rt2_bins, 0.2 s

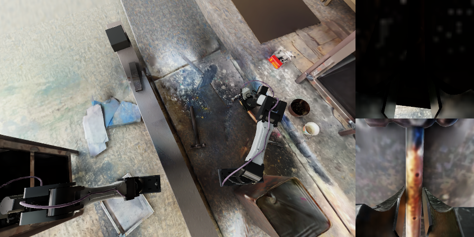R 458 -480 105, 37 14 -92, 47 -88 6, 24. L -50 774 453, -24 92 -31, 96 27 5, 43. Camera 40 44 1271, 31 -1 -95, -9 -100 -1

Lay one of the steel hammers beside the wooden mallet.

0 119 133 116 131 133 128 255 128 129 128 127 129 128 127
